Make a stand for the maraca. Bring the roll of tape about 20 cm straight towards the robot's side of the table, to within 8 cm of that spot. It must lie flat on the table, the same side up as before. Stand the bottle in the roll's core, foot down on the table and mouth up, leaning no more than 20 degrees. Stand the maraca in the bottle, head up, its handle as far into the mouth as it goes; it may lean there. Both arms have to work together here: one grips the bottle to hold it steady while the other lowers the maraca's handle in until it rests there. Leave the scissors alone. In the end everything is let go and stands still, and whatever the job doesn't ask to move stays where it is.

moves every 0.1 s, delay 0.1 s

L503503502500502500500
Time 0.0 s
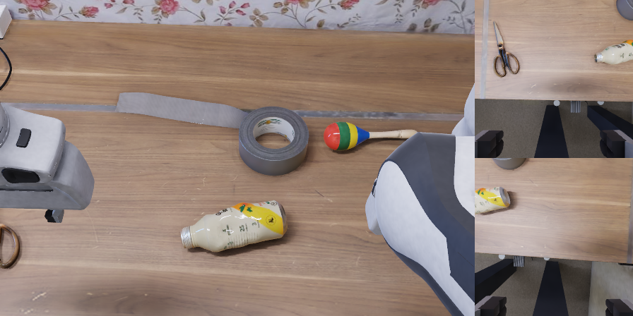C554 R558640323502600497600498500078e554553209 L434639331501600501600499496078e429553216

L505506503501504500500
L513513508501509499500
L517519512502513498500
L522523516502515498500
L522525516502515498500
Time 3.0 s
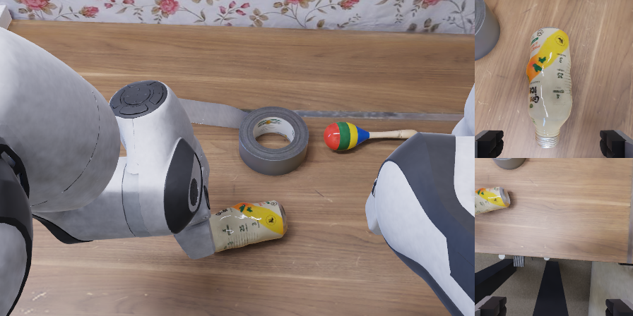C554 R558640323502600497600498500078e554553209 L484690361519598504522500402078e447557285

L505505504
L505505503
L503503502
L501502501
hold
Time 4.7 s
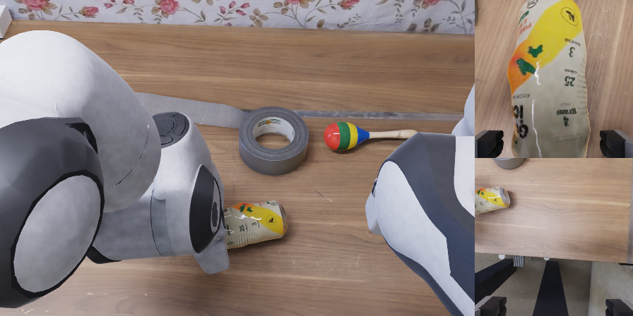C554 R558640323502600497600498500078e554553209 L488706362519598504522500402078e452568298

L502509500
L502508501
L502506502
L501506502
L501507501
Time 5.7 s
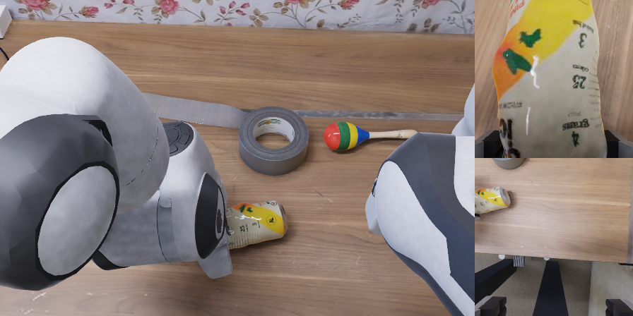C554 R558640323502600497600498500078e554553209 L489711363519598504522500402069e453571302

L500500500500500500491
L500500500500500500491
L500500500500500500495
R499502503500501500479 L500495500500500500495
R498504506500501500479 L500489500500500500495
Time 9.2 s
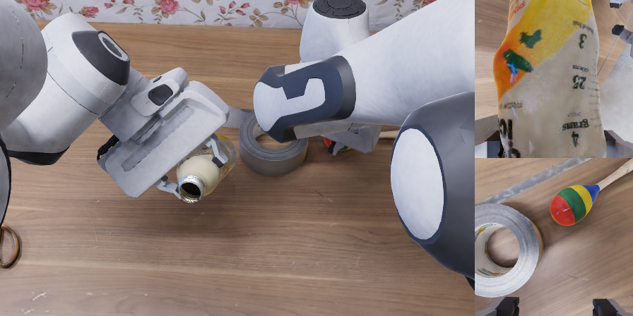C554 R530688396500600500588500452058e550571300 L486668363570558458571437531066e439561293

R495509516500504500500 L498500500487486498500
R496509514500504500500 L498500500487487498500
R497505508 L498500501492492499500
R497504507 L499500501493492499500
R498504506 L500499501491490499500
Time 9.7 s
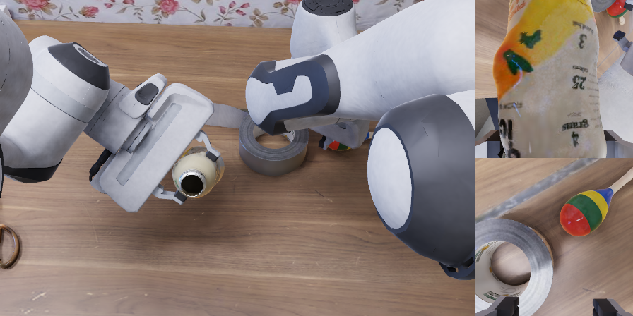C554 R528692402500600500585500447058e548577305 L486668364580548463559445559066e437562295

R498505507 L498500499492491499500
R498505506 L498500499493493499500
R497503506 L500499500493493499500
R498503505 L499500500494494499500
R499504505 L498500500497496499500
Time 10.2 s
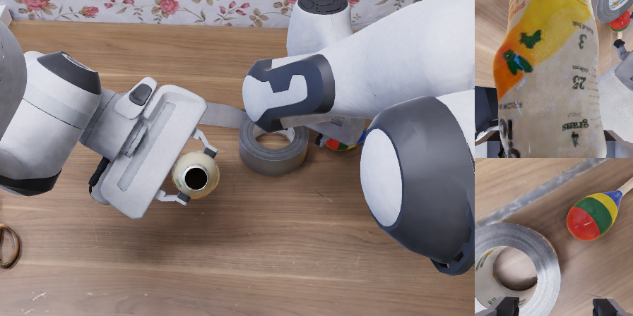C554 R527694405500600500585500447058e547579307 L485668364586542469549453573066e436562295

R499504505 L499499500498497500500
R499502504
R499501502
hold
hold
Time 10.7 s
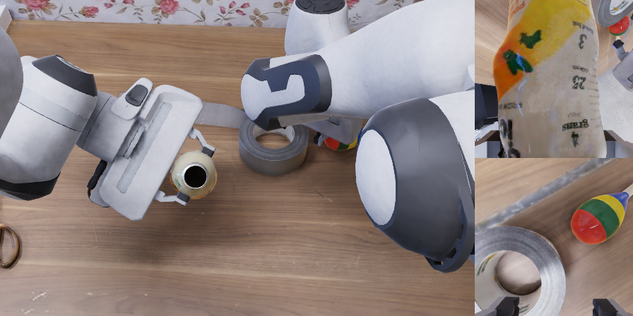C554 R526695406500600500585500447058e547581308 L485668364586541471547454575066e436561294

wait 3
R500504501
R499508501
R499515502
R499519502
R500519501
R500516501
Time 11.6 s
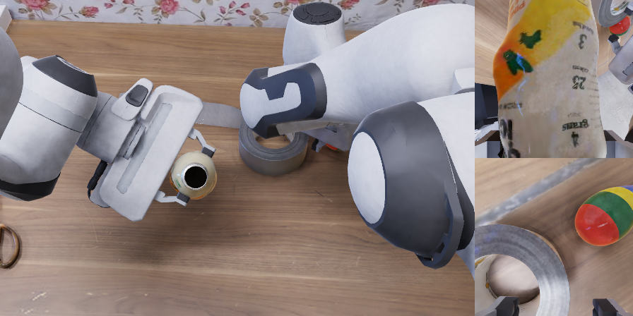C554 R526701406500600499585499447058e546584310 L485668364586541471547454575066e436561294

R500508501
R500507501
R500507500
R500508500
R500507501
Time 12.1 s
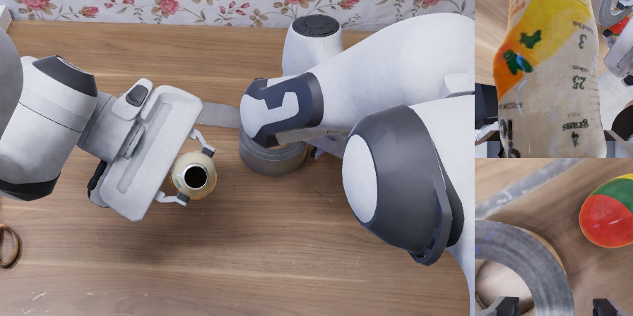C554 R526706406500600499585499447058e546587312 L485668364586541471547454575066e436561294

R500506501
R500506501
R500506501
R500505501
R500503500501500500494
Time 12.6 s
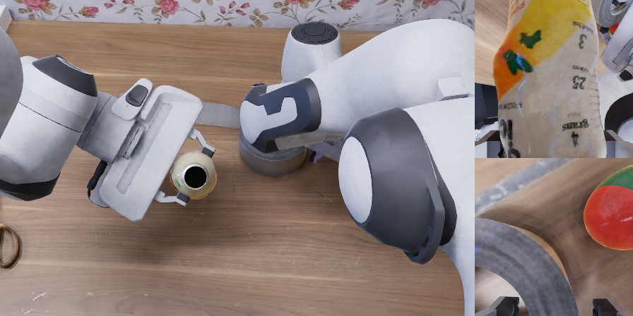C554 R526710406500600499585499447058e546589313 L485668364586541471547454575066e436561294

R500502500501500500494
R500501500500500500489
R500500500500500500489
R500500500500500500489
R500500500500500500489
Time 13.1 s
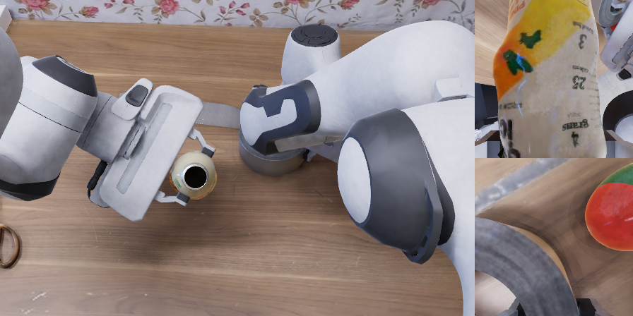C554 R526710407500600500585500447036e546590314 L485668364586541471547454575066e436561294

R500500500500500500489
R500500500500500500489
R500500500500500500494
R500499500500500500494
R500497500500500500494
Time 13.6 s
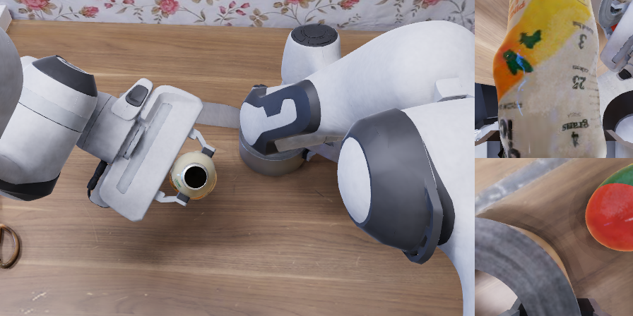C554 R526710407500600500585500447029e546589313 L485668364586541471547454575066e436561294

R500493495500500500504
R500489490
R500489477
R499491470
R499496464
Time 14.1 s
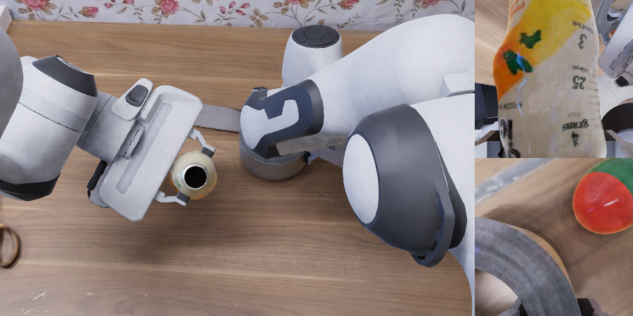C554 R526708399500600499585499447029e546584310 L485668364586541471547454575066e436561294

R499497466
R499497467
R499497466
R499497466
R499497466
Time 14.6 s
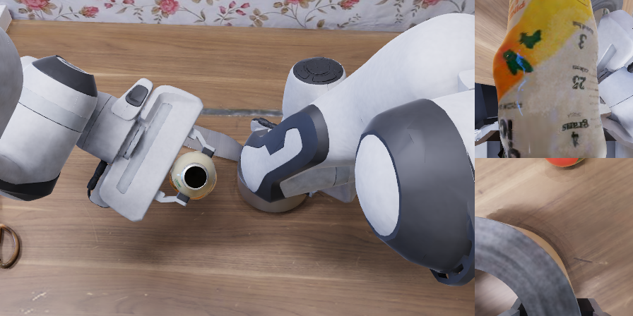C554 R525708381500600499585499447029e545574303 L485668364586541471547454575066e436561294

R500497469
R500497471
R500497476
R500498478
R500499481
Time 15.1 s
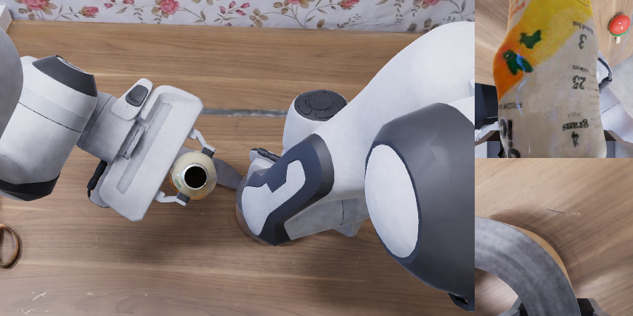C554 R525707368500600499585499447029e545569298 L485668364586541471547454575066e436561294

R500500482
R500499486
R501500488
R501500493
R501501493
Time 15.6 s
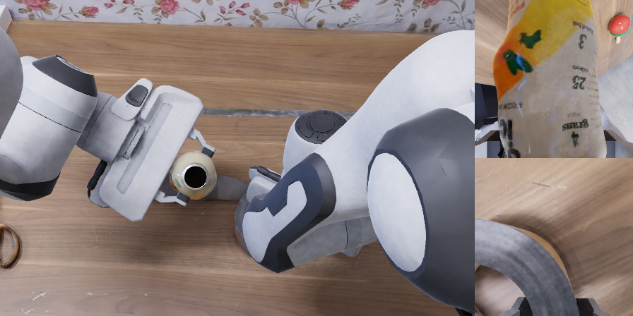C554 R525708360500600500585500447029e544567295 L485668364586541471547454575066e436561294

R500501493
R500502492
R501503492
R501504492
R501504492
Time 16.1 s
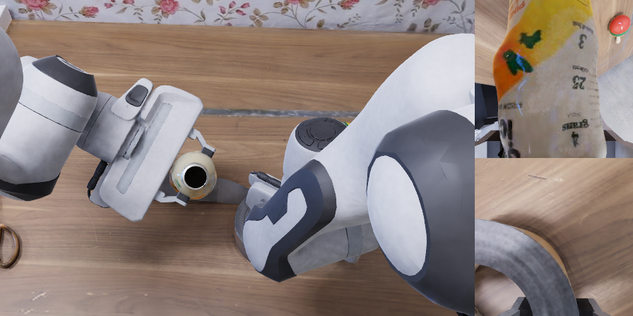C554 R524708358500600500585500447029e544566294 L485668364586541471547454575066e436561294

R501505493
R501506494
R500500500500500500500
hold
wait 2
R500500500500500500529
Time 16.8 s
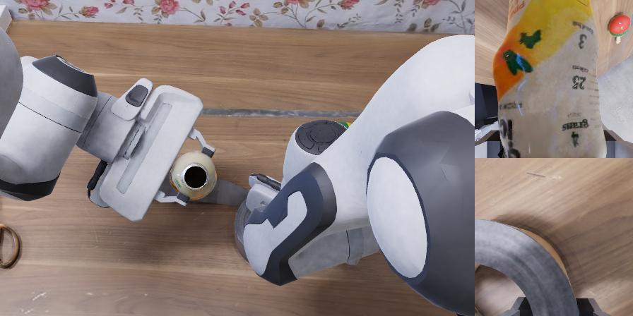C554 R524709358500600501585501447029e544566294 L485668364586541471547454575066e436561294

R500501500500500500529
R500501500500500500521
hold
hold
hold
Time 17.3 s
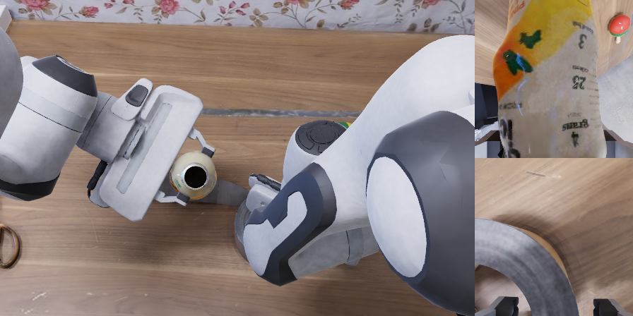C554 R524709358500600500585500447058e544566294 L485668364586541471547454575066e436561294

hold
hold
R500496500 L500500500499500500500
R500492500 L500500500498499499500
R500480500500500500520 L500500500497497499500
R500472498499500500520 L500501501496496499500
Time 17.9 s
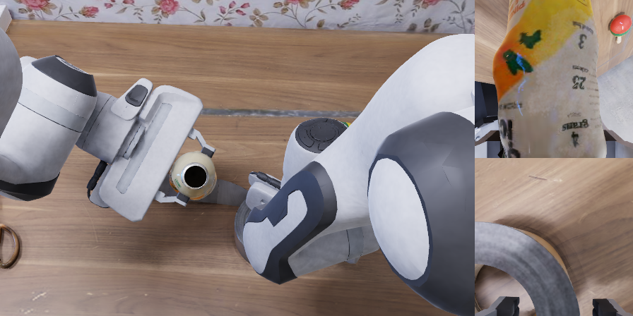C554 R524707358500600501584501446062e544565293 L485668363587540471546455577066e436561294

R502466502499502500512 L501501500496495499500
R504467506500503500500 L502500501495494499500
R508475516500507499500 L503500500495494499500
R509482522500510499500 L504500500495494499500
R511493530500512499500 L509500501495494499500
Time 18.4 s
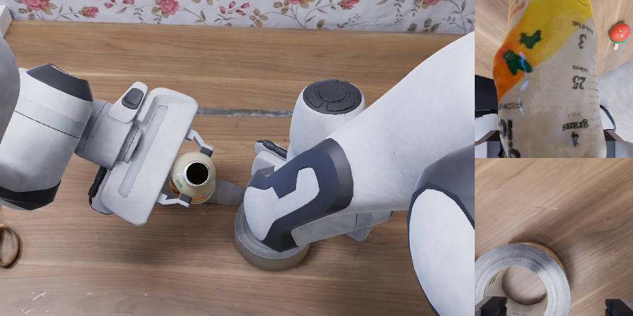C554 R526692362500600501580501440078e547559285 L485668364590537476538461584066e435561294

R512500532500513499500 L514501501495494499500
R513505532500513499500 L518502500495494499500
R512504533500513498500 L520503500495494500500
R512502532500513498500 L519503501495494500500
R511503533500513498500 L519502502495494499500
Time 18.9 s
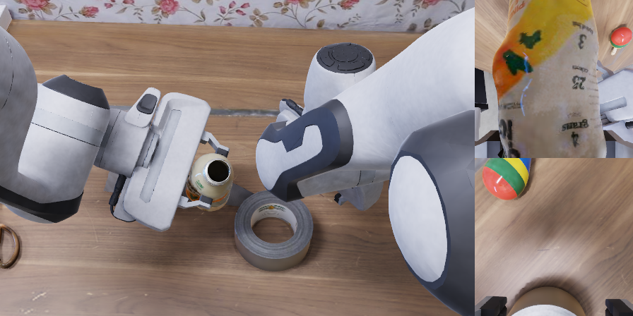C554 R533692379503600502563500423078e546564292 L493669364592534482529469590066e437561294

R512503533500513499500 L519502501495494499500
R513504533500513499500 L519503500495494499500
R512503532500513499500 L520502501495494499500
R511503530500513499500 L520502501495494499500
R509502527500513499500 L519503501495494499500
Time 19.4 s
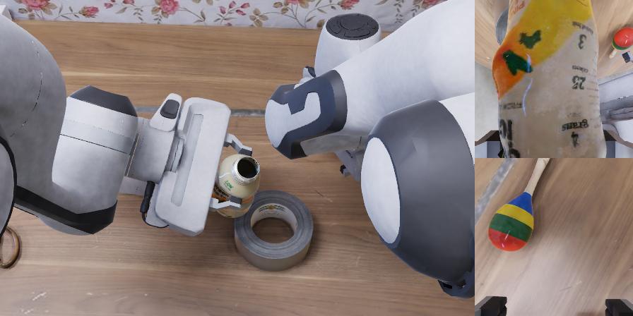C554 R540694395505600502543500410078e545572301 L503669364594531488519477595066e440561294

R509502525500513499500 L519503501495494499500
R508502521500513498500 L519503501495494499500
R508502519500513498500 L519503502495494499500
R506501516500510499500 L517503501494494499500
R505500515500506500500 L515502501495494500500
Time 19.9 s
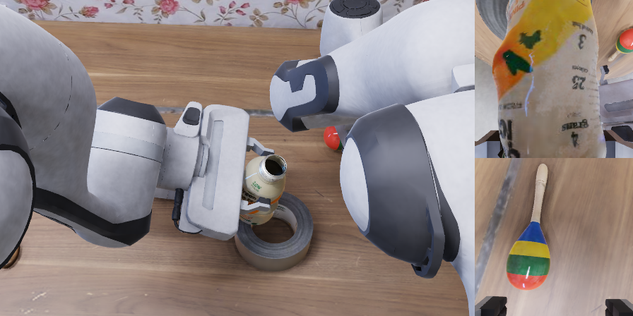C554 R544695406508600501521500402078e544579307 L512670364596528495509485599066e443562294

R504500509500503500500 L509502501497496500500
R504501507 L508501501497496500500
R503501506 L507501501496496499500
R504500507 L507501501497497499500
R503500507 L508502500497497499500
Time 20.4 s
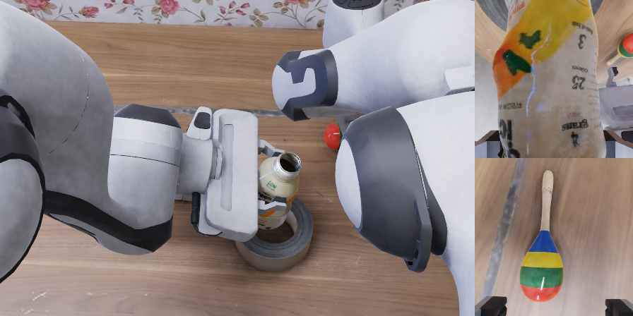C554 R546696411508600501517500401078e544583309 L517671364596528500502492600066e444562294

R503500506 L507502502497496500500
R503501505 L507502501497496500500
R503501505 L506501500498498500500
R503500505 L504501501498498499500
R502499504 L502501501
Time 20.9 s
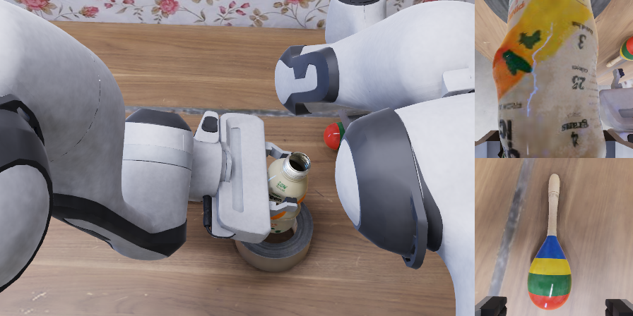C554 R547696414508600501517500401078e545585311 L520671364596527504497496600066e445563294

L502501500
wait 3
R500503501 L501502501
R500506501500502500500 L501504500
R500513503 L501508500
R501518503 L501511501501500500500
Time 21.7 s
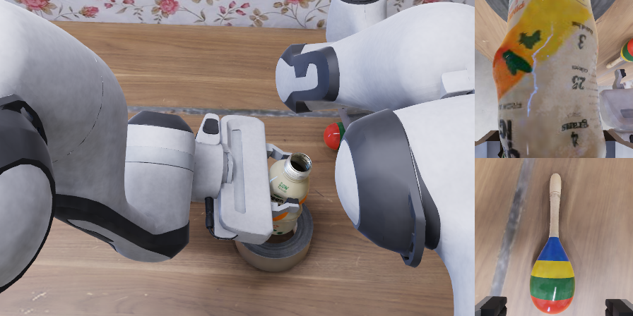C554 R547697415508600501516500401078e545587312 L520672364596527504496497600066e446563295

R501519503500501500500 L501514502
R502517502 L500516501
R501513502 L500516501
R501512501 L500515501
R501512501 L500513502
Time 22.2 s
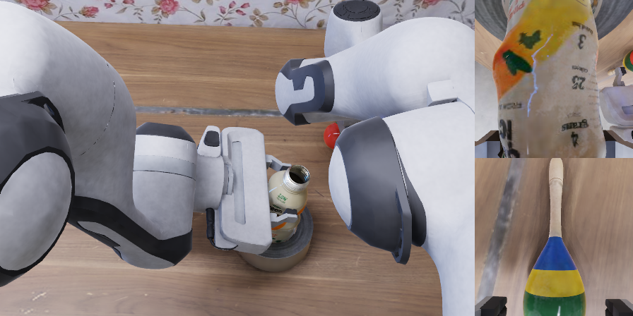C554 R548706415508600500514499401078e545592315 L520679364596527505496496600066e447567299

R501510501 L500513501
R500506501 L500508501
R500505501 L500506501
R500505501 L500505501
R501505501 L500507501
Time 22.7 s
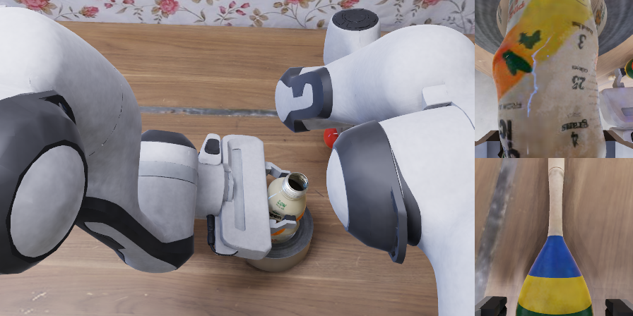C554 R548710415508600500514499401078e545594316 L520684364596527505496496600066e448570302

R500504501 L500507501
R500503500 L500507501
R500503500 L500505501
R500502500 L500504501
L500503501
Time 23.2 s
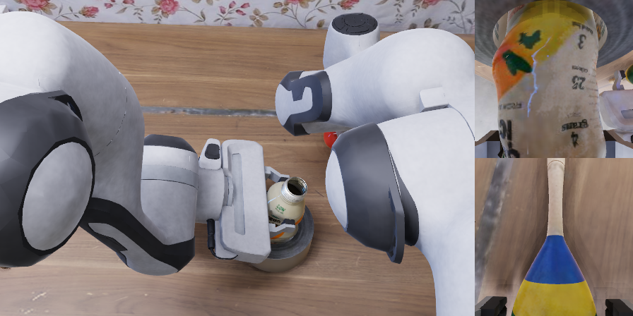C554 R548712415508600500514499401078e545596316 L520687364596527505496496600066e448572304

R500500501500500500494 L500503500
R500500501500500500494 L500502500
R500500500500500500489 L500502500
R500500500500500500489 L500502500
R500500500500500500494 L500502500
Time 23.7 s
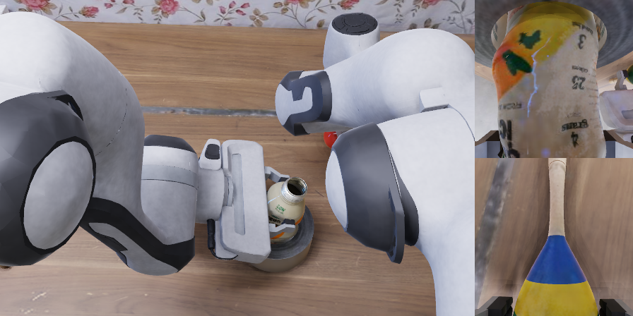C554 R548712416508600501514499401062e545596316 L520687364596527505496496600066e448572304

R500500500500500500489 L500502500
R500500500500500500489 L500502500
R500500500500500500489 L500502500
R500500500500500500494 L500502500
R500500500500500500494 L500502500
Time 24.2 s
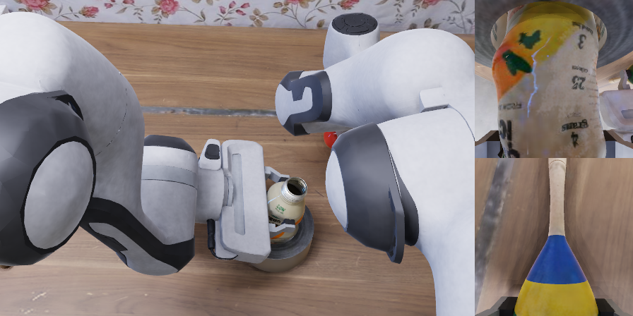C554 R548712416508600501514499401055e545596316 L520687364596526505496496600066e448572304

R500500500500500500494 L500502500
R500500500500500500504 L500502500
L500502500
L500502500
L500502500
R500495500 L500502500
R500489500
R500473500500500502500 L500502500
R500461499500501504500 L500502500
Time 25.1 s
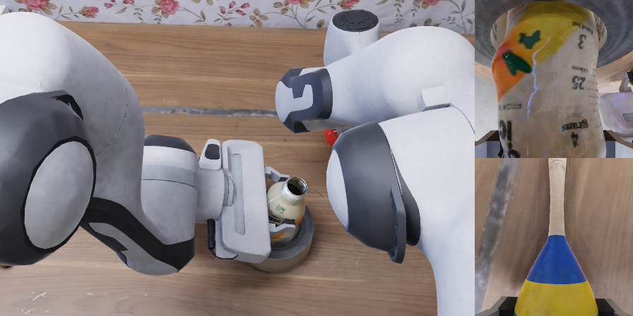C554 R548707416507600501514500401055e546592315 L520687364596526505496496600066e448572304

R500451498500502509500 L500502500
R500449497499502513500
R498450494499502517500 L500502500
R497450492499502519500 L500502500
R492455484500502520500 L500502500
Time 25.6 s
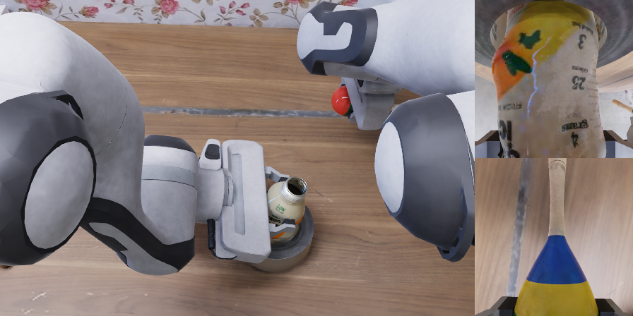C554 R548684415487599501510502401055e552580308 L520687364596526505496496600066e448572304

R490460478500502519500 L500502500
R488468474500502519500 L500502500
R488472475500502519500 L500502500
R490474477500503519500 L500502500
R491473477500503519500 L500502500
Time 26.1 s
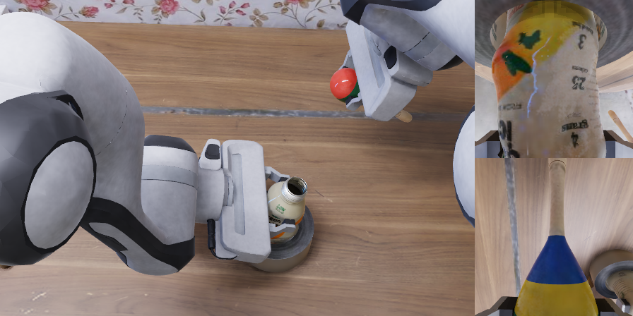C554 R542665405454589502505505400055e560567296 L520687364596526505496496600066e448572304

R489472476500502519500 L500502500
R489472476500502519500 L500502500
R490473476500503519500 L500502500
R490473477500503519500 L500502500
R490473476500503519500 L500502500
